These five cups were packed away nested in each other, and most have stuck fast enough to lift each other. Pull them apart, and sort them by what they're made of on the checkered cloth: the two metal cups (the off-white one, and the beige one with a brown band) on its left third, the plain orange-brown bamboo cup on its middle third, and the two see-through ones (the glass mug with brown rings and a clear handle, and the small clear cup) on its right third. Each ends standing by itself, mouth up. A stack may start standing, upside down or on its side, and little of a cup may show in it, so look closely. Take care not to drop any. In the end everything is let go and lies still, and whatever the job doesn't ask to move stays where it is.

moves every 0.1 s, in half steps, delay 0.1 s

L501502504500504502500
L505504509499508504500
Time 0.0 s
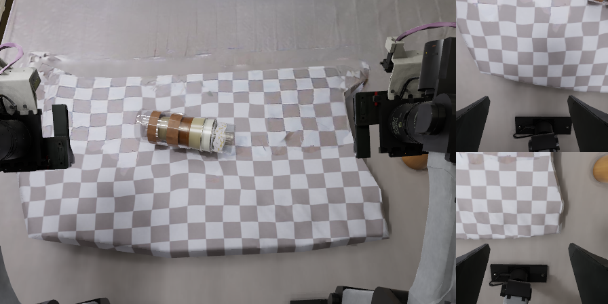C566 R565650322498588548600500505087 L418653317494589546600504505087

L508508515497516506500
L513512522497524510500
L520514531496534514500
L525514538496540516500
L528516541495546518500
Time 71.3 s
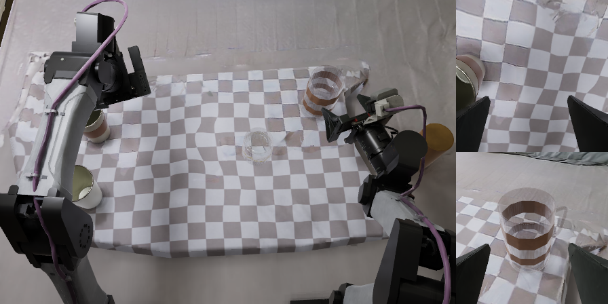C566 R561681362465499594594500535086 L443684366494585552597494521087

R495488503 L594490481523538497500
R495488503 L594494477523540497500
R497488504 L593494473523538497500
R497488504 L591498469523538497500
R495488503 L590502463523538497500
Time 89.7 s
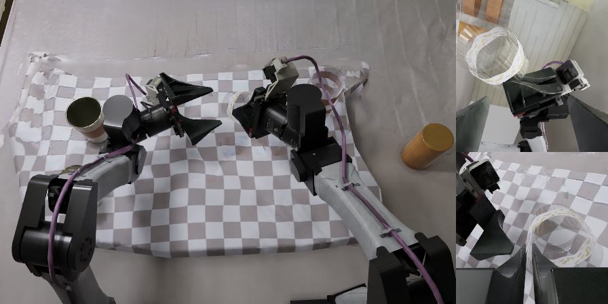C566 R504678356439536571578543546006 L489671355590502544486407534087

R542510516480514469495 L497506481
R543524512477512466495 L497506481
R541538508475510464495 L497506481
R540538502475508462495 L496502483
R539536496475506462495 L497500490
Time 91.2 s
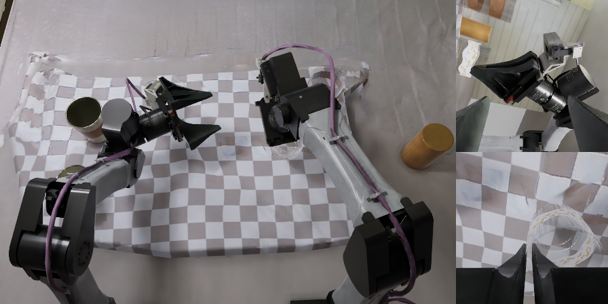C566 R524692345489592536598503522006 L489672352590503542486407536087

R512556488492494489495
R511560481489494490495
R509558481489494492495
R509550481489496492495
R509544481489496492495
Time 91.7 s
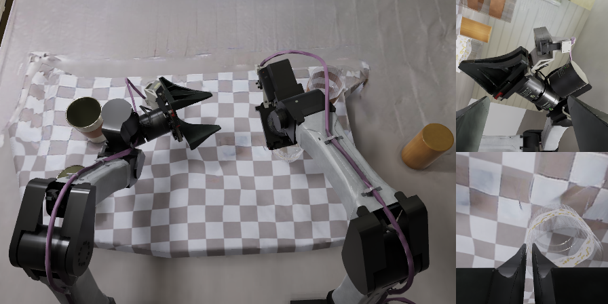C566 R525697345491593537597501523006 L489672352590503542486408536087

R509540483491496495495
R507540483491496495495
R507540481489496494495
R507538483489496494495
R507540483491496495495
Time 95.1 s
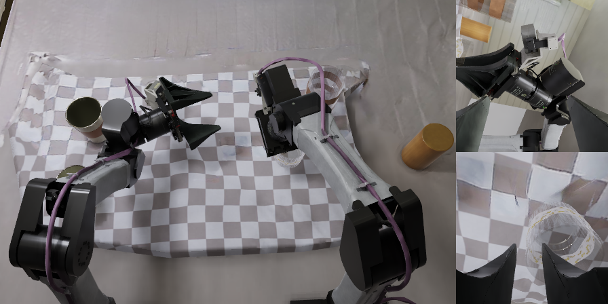C566 R526701344493594533597499525027 L489672352590503542486407536087

R497474504
R497454504
R497442504
R498448502
R498454502
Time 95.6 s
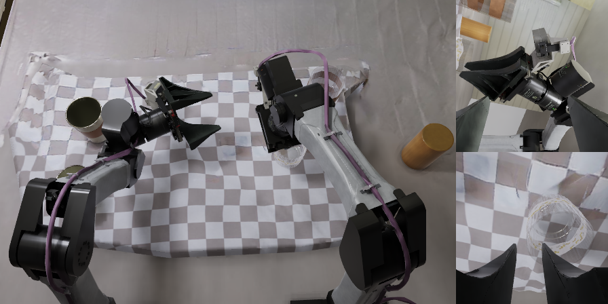C566 R526694343493595531597499525027 L489672352590503542486407535087

R508464503506502503540
R515462510508506503540
R534452517514510504540
R551440522517516507520
R576440521523522507512
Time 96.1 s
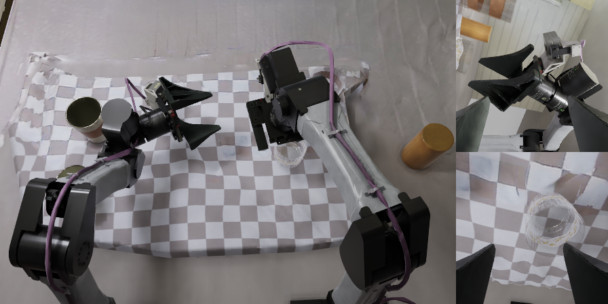C566 R529690345494594533598499522086 L489672352590503542486407535087

R586438519529524508500
R579444512529520508500
R583472496523520505500
R584496490522522503500
R583506484520522503500
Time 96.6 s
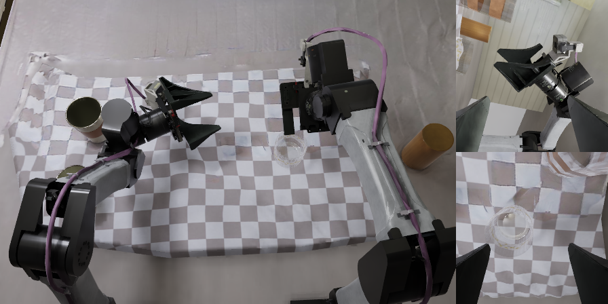C566 R544682349497587549600500507086 L489672352590503542486407535087

R584510478520522503500
R584514476522522501500
R583520474522522501500
R579528469520520501500
R578532465520520501500
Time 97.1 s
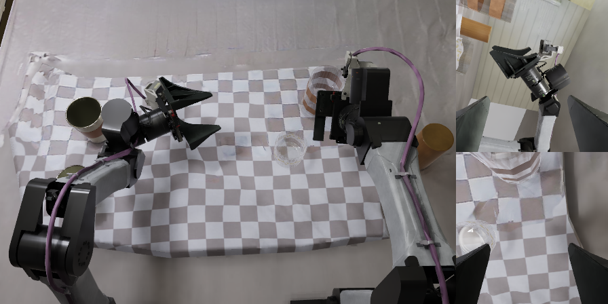C566 R563687347507577564599500489086 L489672352590503542486407535087

R576536463518520501500
R549524471512512500500
R545526468512512500500
R549532469518514499500
R565540459521520497500
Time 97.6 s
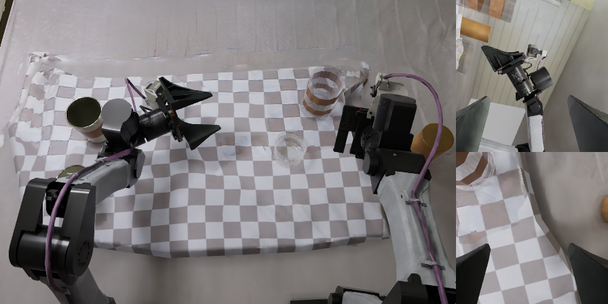C566 R576693342517568571597500476086 L489672352590503542486407535087

R543530466512512500500
R542530464510512499500
R550532465517514496500
R557538458519518495500
R559542454517520494500
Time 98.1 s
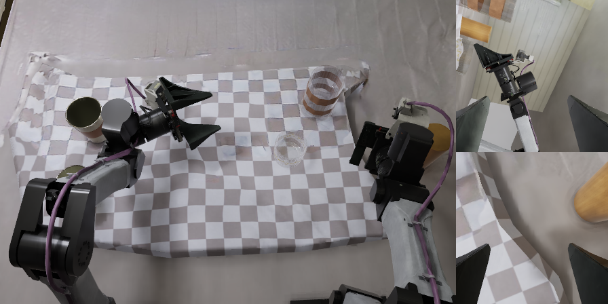C566 R588700336529559576593500464086 L489672352590503542486407535087

R563540457517520494500
R550530463513516496500
R549526471511514496500
R547522481511512496500
R541526482507510497500
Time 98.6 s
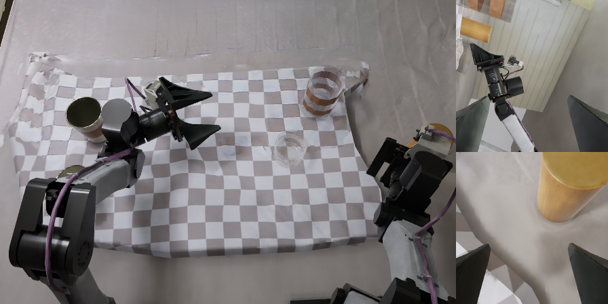C566 R599704332542547578588500452086 L489672352590503542486407535087

R530532486502506500500
R525526494502504502500
R523520497500504502500
R519516497500502502500
R516504500
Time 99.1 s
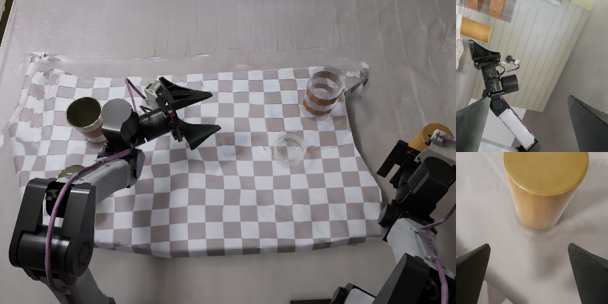C566 R606708331548545576585499447086 L489672352590503542486407535087

R518498505504500499500
R517494511506500499500
R518492513506500499500
R516490513
R514486512506500499500
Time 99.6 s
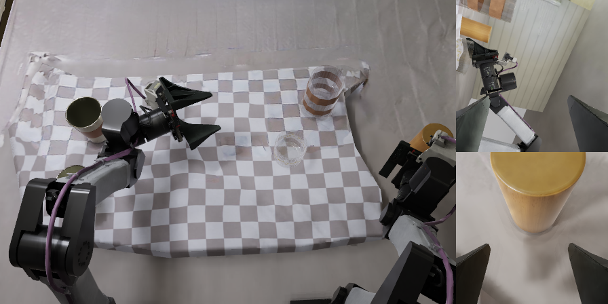C566 R608709332549545575584499446086 L489672352590503542486407535087

R511486508506500499500
R509486505
R509486505
R507486505
R507486505
R509486505
R509486505
R509486505
R509486505
R507486505
R505490505
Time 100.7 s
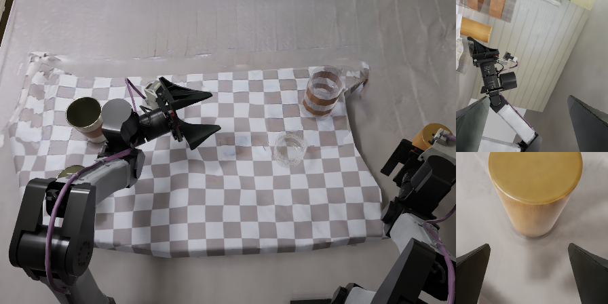C566 R609708333549544575584499446086 L489672352590503542486407535087

R502494502
R502496502
R502496502
R502496502
R502496500
R502496500
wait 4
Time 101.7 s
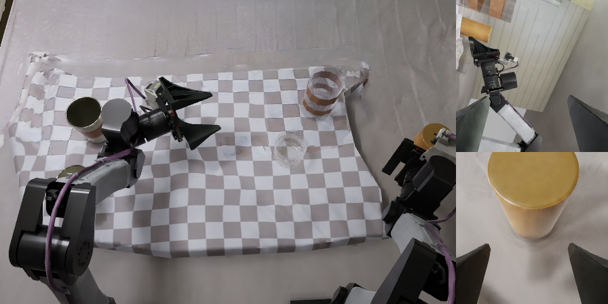C566 R609708333549543576584500446086 L489672352590503542486407535087

R507496509
R514496518
R522496529
R527500534
R529500537
